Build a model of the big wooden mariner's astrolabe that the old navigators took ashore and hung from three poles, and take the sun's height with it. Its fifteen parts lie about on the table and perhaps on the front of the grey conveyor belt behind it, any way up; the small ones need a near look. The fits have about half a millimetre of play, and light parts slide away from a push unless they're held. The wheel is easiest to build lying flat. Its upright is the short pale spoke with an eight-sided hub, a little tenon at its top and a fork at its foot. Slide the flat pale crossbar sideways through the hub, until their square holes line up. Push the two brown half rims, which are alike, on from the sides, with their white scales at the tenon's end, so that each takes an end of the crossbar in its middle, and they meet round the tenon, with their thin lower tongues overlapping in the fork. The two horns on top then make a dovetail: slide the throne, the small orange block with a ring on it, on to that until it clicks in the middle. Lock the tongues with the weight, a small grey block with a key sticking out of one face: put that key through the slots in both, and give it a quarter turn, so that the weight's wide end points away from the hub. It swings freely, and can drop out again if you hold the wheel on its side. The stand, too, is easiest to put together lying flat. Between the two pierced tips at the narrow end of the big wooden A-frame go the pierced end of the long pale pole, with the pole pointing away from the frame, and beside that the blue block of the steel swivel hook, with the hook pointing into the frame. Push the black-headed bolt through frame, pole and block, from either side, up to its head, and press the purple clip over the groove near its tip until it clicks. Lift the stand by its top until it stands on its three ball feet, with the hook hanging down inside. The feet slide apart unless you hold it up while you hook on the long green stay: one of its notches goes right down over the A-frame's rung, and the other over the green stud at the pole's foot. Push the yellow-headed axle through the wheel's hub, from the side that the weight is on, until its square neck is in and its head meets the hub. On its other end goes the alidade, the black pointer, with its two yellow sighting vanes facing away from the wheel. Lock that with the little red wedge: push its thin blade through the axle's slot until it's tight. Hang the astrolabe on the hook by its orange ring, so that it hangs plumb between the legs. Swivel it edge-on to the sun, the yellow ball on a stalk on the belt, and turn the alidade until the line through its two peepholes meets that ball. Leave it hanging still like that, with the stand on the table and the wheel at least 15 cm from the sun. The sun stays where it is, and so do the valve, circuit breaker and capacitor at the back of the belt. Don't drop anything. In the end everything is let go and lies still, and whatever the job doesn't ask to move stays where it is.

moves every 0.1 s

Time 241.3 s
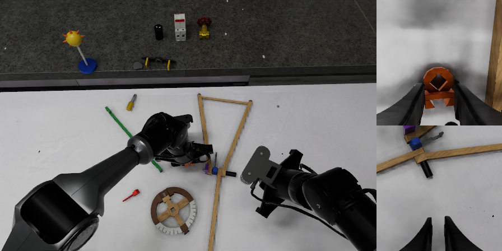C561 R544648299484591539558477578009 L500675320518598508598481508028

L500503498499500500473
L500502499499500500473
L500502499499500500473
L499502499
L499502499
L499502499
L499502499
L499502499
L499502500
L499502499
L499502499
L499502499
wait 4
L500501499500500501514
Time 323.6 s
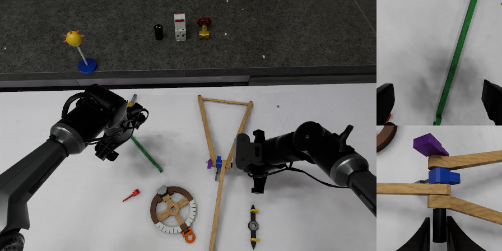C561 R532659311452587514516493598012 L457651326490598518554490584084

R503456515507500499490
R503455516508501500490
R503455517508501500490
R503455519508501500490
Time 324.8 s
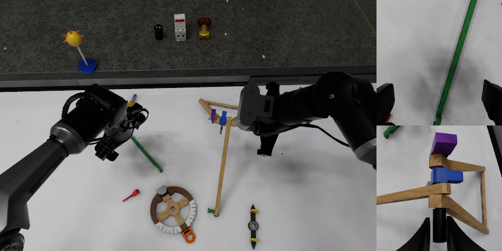C561 R531628325458586529525480595012 L457651326490598518554490584084

R487469521505523502490
R488474517506523502490
R489477517507522502490
R492478517508519502490
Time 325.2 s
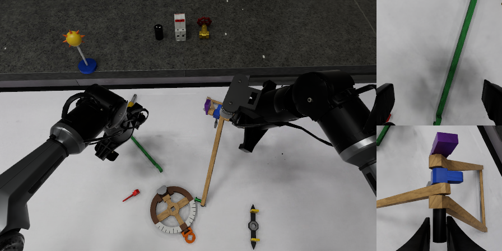C561 R528626325467588534545483588012 L457651326490598518554490584084

R493478517509518502490
R493478516510518502490
R493478516511516502490
R494477515511512502490
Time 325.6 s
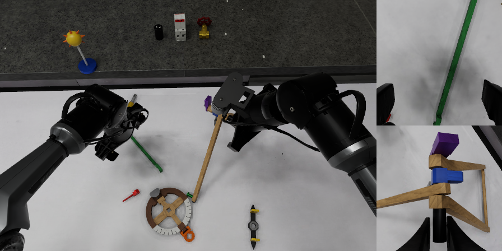C561 R526626325475589538559483579012 L457651326490598518554490584084

R496477515511507502490
R497477515511504502490
R498477516511502502490
R498477516511502502490
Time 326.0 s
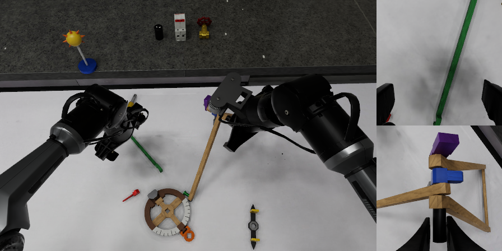C561 R526626326476589539562482577012 L457651326490598518554490584084

R498477516511501502490
R498479514510501502490
R498484509508500502490
R499489505505500501490
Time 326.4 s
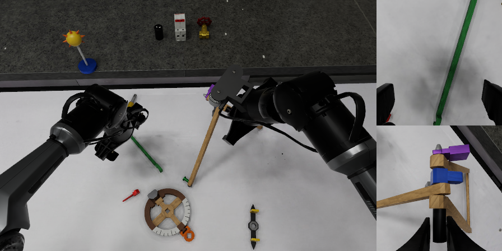C561 R525622329475585546563478575012 L457651326490598518554490584084

R499494502
R499498501
hold
hold
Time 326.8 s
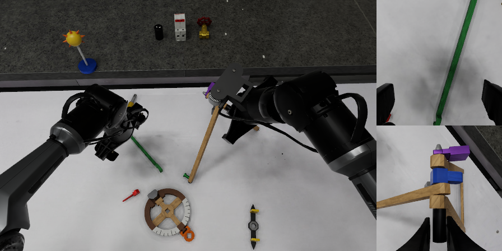C561 R525621329475585547563477574012 L457651326490598518554490584084

hold
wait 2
L505502498500502500460
L510504495499503500460
L521509489498506501470
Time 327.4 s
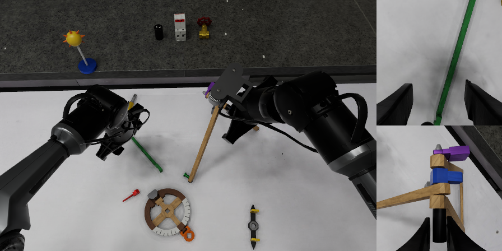C561 R525621329475585547563477574012 L459651325490598518555490583046

L531513484497509502489
L529513484497509502500
L529513482497509502500
L528512482497509502500
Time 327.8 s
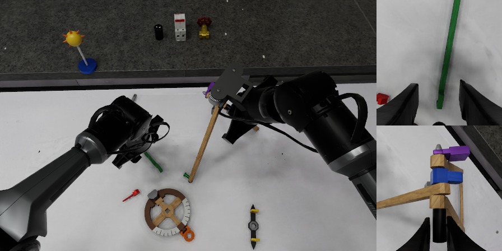C561 R525621329475584547563477574012 L469655320490598516564494577039

L526512483498508502500
L519509487498506501500
L515507489499505501500
L513506489499504501500
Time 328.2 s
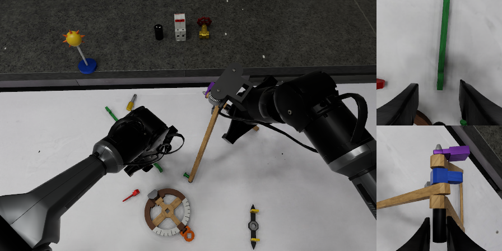C561 R525621329475584547563477574012 L476658315490598515570496571039

L511506490499504501500
L510507491499503501500
L508506492499503501500
L506506493
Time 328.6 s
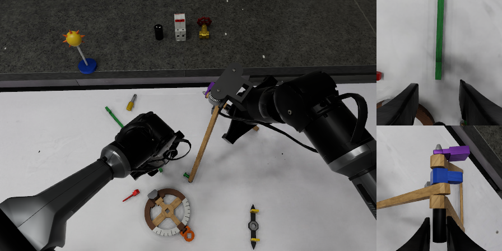C561 R525621329475584547563477574012 L480659313490598515573497569039

L505505494499502501500
L505506493498502501500
L505506493
L504504495
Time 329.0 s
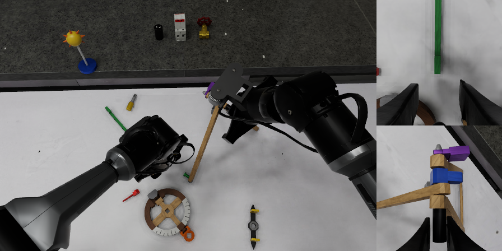C561 R525621329475584547563477574012 L481660312490598514574498567039

L502502497
L501501498
L501501498
L501501498
L501501498
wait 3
L499508500500500500485
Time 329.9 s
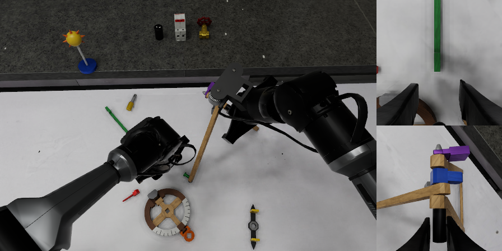C561 R525621329475584547563477574012 L482661311490598514575498566035

L498515501500500500485
L497521502500500500494
L496523502
L496521502
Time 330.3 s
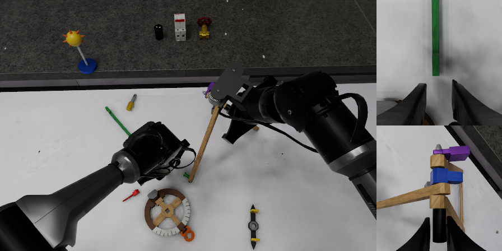C561 R525621329475584547563477574012 L482667311491599514575498566024

L496517502
L495514502
L495512503
L494510503
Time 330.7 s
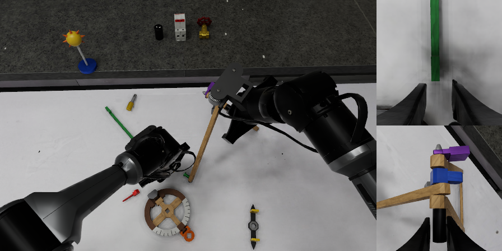C561 R525621329475584547563477574012 L482671311491599514576497566024

L494510503
L494507503
L494507503
L494506503
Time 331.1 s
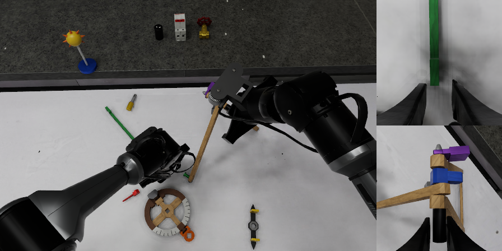C561 R525621329475584547563477574012 L482673312491599514576497565024

L493505502
L493503502
L494502502
L494501502
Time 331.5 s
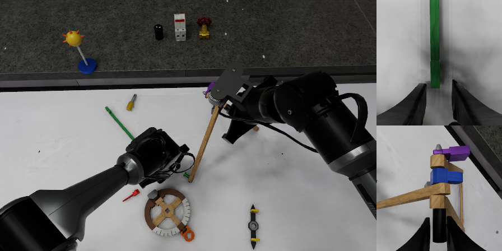C561 R525621329475584547563477574012 L482674312491599514575497566024

L494501502
L495501502
L497500501500500501476
L499500500500500500476
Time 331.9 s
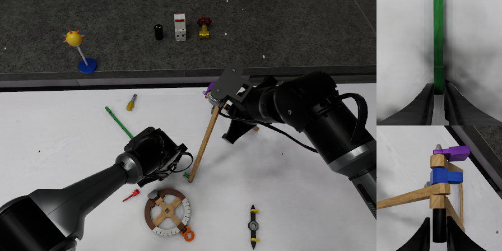C561 R525621329475584547563477574012 L481674312490599514575498566009

L500500500500500500490
L500500500500500500494
L500500500500500500494
L500500500500500500494
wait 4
R500501500 L500492500
R500502501 L500485499
R501502501 L499474499
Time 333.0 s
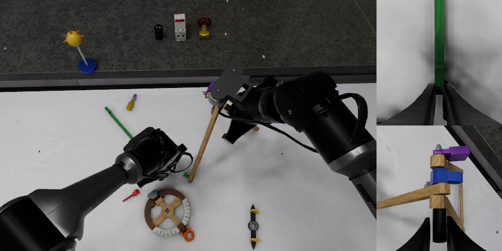C561 R525621329475584547563477574012 L480673312490599514575499566007

L500463499
L495460492500504500494
L490463484499508500494
L483472473497514500494
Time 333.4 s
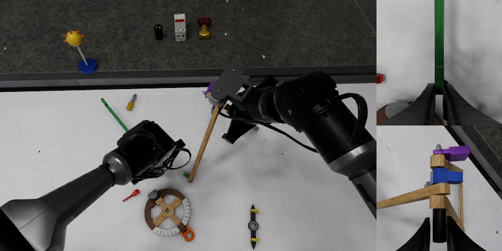C561 R525621329475584548563477574012 L478662310490598515578498562008

L478481466496519500494
L482490472496516500494
L484493474497517499494
L484495473497520499494
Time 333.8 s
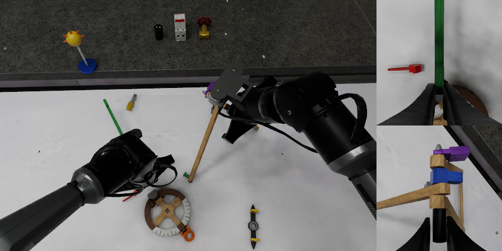C561 R525621330475584548563476574012 L471657300492599512589501546008

L484497472498524499494
L485499473498525499494
L488501476498525498494
L491503479498525498494
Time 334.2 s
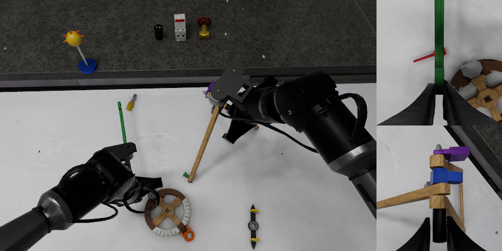C561 R525621330475584548563476574012 L465656291496599512598502520008

L495505484499525498494
L498506487499525498494
L502506493500525498494
L505507497500525498494
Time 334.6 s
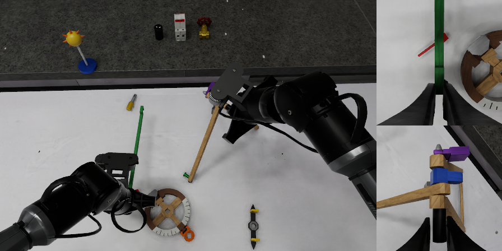C561 R525621330475584548563476574012 L463657287500599512600501492008

L510507502501525497494
L513507506501525497494
L517507511501525497494
L520509516502525498494
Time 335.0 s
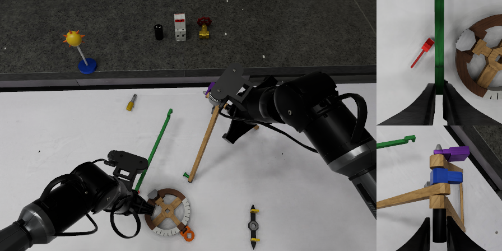C561 R525621330475584548563476574012 L465658288505599513593499464008

L526510523503524497494
L530511529503524497494
L537512526504521496494
L543512520505517496494
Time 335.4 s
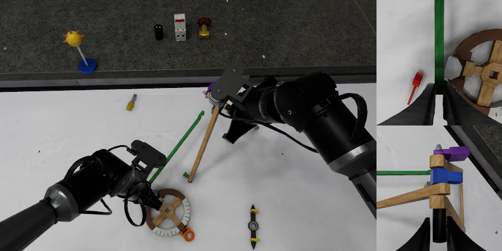C561 R525621330475584548563476574012 L473661296510599514581500442008

L545511509504510495494
L546510499503506495494
L540508501503502496494
L534507507502500496494
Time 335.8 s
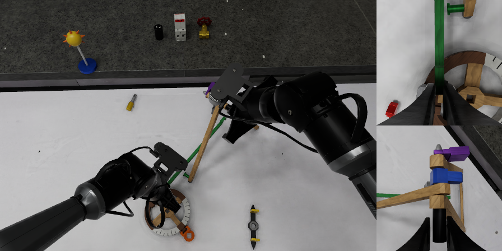C561 R525621330475584548563476574012 L484665296513598515577500436008

L530506514502499496494
L527505517502500496494
L521502513502500497494
L519501512502500497494
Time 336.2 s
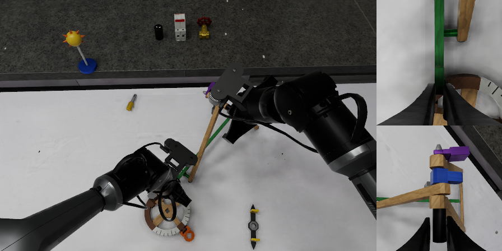C561 R525621330475584548563476574012 L489667301513598516577500436008

L518501511502500497494
L518501510501500497494
L517501508501500497494
L514499505501500497494
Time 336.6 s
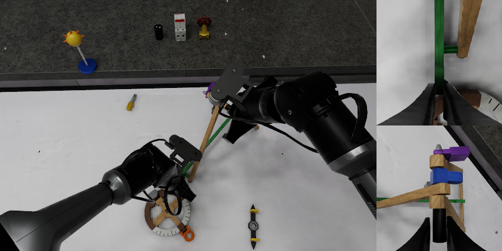C561 R525621330475584548563476574012 L492669303513598517577500436008

L514499504
L515498505
L516499507501500497494
L514498506
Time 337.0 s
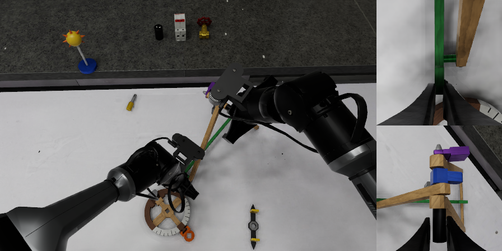C561 R525621330475584548563476574012 L493670305514598517577500436008

L512497503
L510497502
L510496501
L510496501
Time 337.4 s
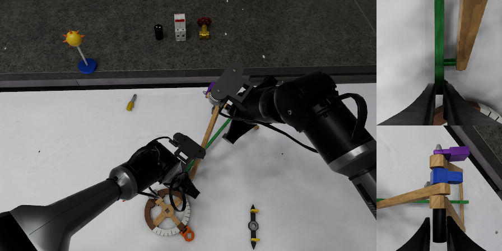C561 R525621330475584548563476574012 L494670305514598517577500436008

L509496501
L507497501
L505498500
L504499500
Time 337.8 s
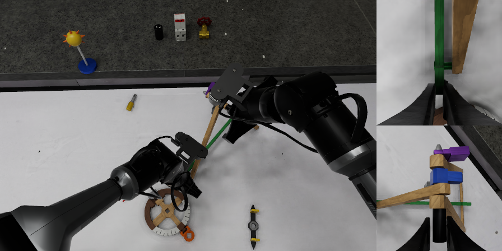C561 R525621330475584548563476574012 L495669306514597517576500436008

L503499500
L502499501
L502499501
hold
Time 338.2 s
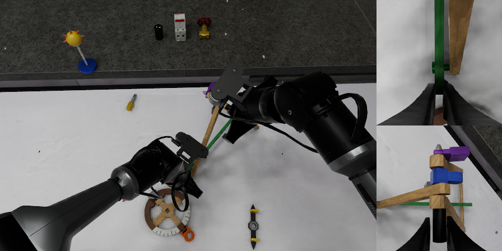C561 R525621330475584548563476574012 L496669306515597517577499436008

hold
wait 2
R500501500 L500501500499499501494
R500502500 L501501501498499501494
L501502500497498502494
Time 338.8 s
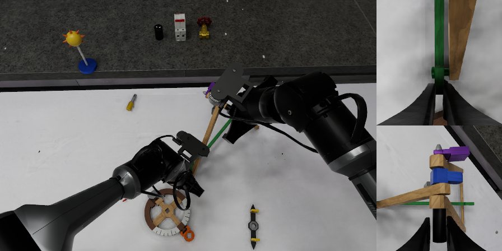C561 R525621330475584548563476574012 L497669306515597517577499436008

L499502499496499502494
L498502498497499502494
L497501497497500502494
L497501497497500502494
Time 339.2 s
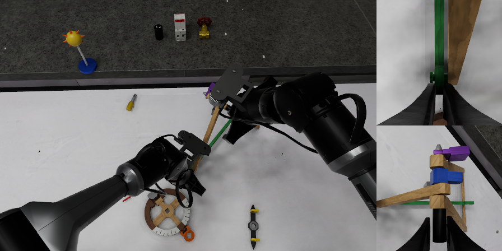C561 R525622329475585547562477574012 L497670306514598515578498437008

L497502498497500503494
L497503498497500503494
L497504498498500502494
L497504498
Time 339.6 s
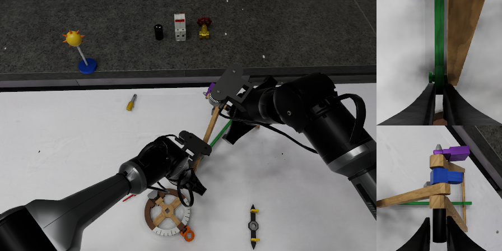C561 R525622329475585547562476574012 L497670306513598513578498437008

L498504499498500502494
L498504499
L498504499
L498504499
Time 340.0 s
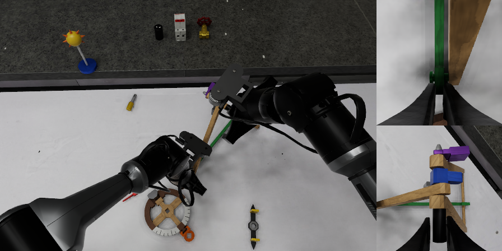C561 R525622330475584548563476574012 L497671306512599512578498437008

L498504499498500502494
L497504499
L497505499
L497506498
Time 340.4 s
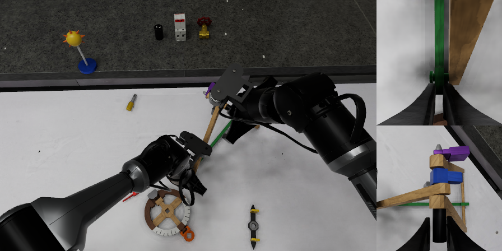C561 R525621330475584548563476574012 L497672306511599512578498437008

L497508498
L497508498
L497509498
L497509498
L497508499
L497508499
L497508498
L498508499
L498507499
L498504499
L498504499
L498503499
L498503499
L498503499
L498503499
L498503499
L498503499
L498503499
L498503499
L498503499
L498503499
L499502499
L500501499
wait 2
L500501499500500500514
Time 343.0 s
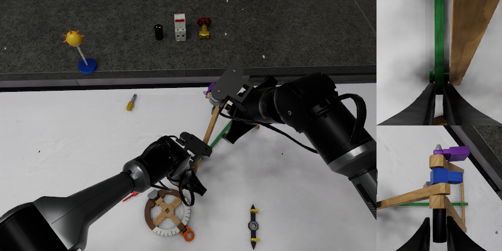C561 R525621330475584548563476574012 L497673306511599512578498437009

L500501499500500500506
hold
L502496500
L503492501
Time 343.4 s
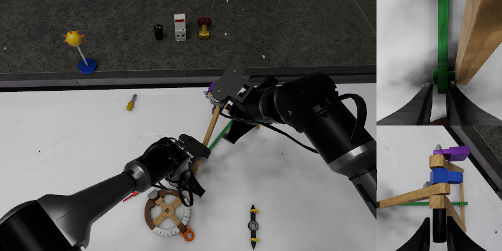C561 R526621330476584548563476574012 L496675306510599510578499438013

L503492501
L502493501
L498490496
L494487491
L491486487
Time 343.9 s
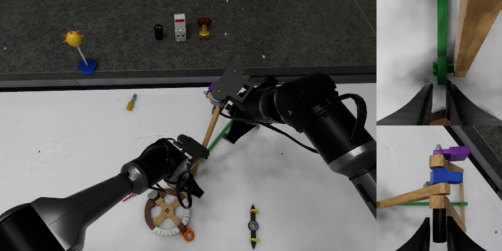C561 R526621330476584548563476574012 L495673304510599511578498438013

L491488486
L492490488
L493492490
L494493492
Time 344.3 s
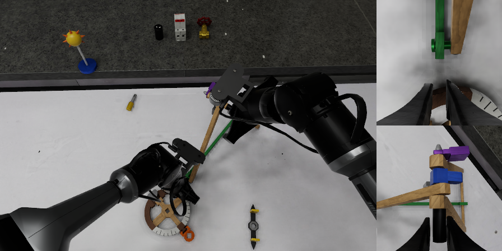C561 R526621330476584548563476574012 L493670300511599511578498438013

L495495493
L495495494
L495496493
L495496493
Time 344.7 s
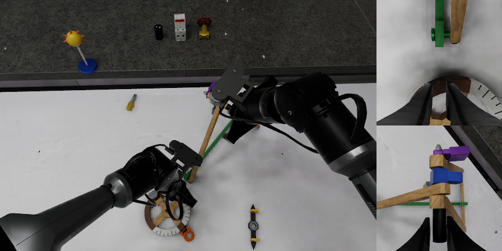C561 R526621330475584548563476574012 L491669298511599511578498438013

L496497494
L498498497
L499499499
hold
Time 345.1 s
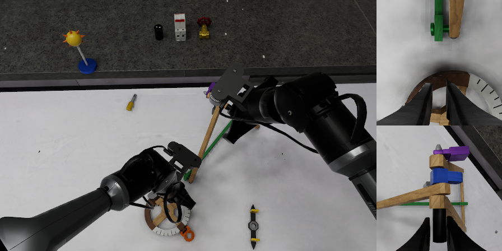C561 R526621330475584548563476574012 L491668297511599511578498438013

hold
L499496496500503501532
R500501500 L499493493500505501532
L498487486500512502518
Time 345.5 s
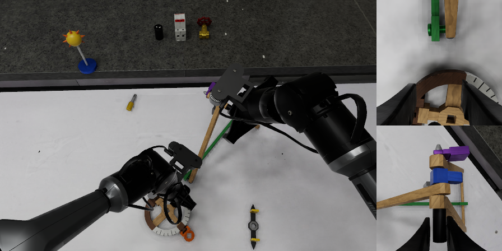C561 R526621330475584548563476574012 L491666297512599512577498436044

L496484479500517503500
L495485474500521504500
L494487472499523505500
R500501500500500500514 L493492472498524506500
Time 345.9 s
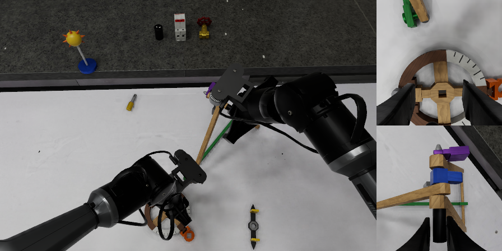C561 R526621330475584548563476574013 L491661289512599510561501420045

R500501500500500500511 L493495472498524507500
R500501500500500500507 L492500472497524507500
L491503472497523507500
R501494498 L490507473496523508500
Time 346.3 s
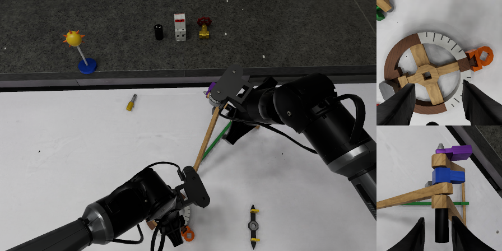C561 R525622329475585547562476574022 L490659281509599506538502408045

R503490496 L490510474496523508500
R503490496 L492509482496516507500
R504486494 L492508486497512506500
R504483494 L492508489497509505500
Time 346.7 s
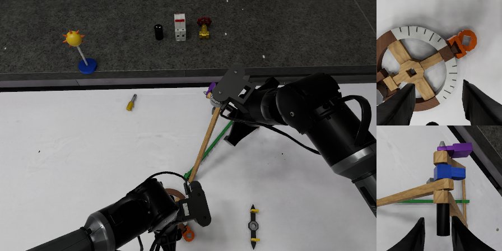C561 R526620328476585547562477575022 L489661276506600503522502402045

R505482494 L492509490497508505500
R505484494 L492508491497507505500
R504486495 L493507492497506505500
R504488497 L493507493497505505500
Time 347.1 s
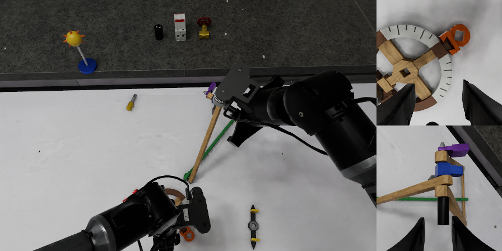C561 R527617326475585547562477575022 L489662274505600502515501401045

R504488497 L493508492497504505500
R505488497 L492509492497505505500
R505488497 L492509492497505505500
R504490498 L493508494497504505500
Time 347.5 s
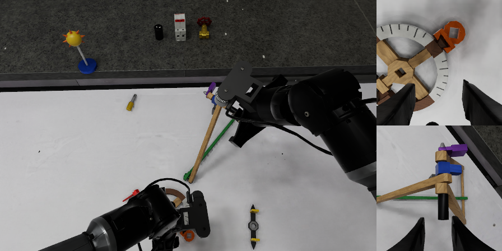C561 R527615325475585547562477575022 L489662273504600501512501401045

R504492500 L494507495497502505500
R504494501 L493507496497501505500
R503495501 L493507496497501504500
R503495501 L494507497498501504500
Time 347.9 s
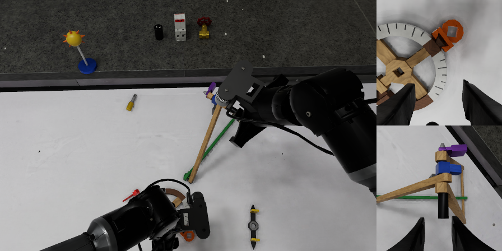C561 R527614324475585547562477575022 L488663272503600501511500401045

R503495501 L495506497498501504500
R503496501 L496504498498501503500
R503497501 L497502498
R502499501
